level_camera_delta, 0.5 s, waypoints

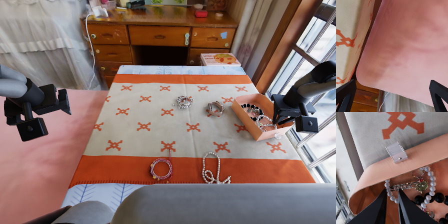R 378 398 333, 0 100 0, -99 0 16, 14. L -340 332 295, -10 97 23, -90 1 -44, 89. Base. Camera 438, 0 73 69, 100 0 0

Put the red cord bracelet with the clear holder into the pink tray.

R482457498501499501501 L500500500500500500500 B500500500
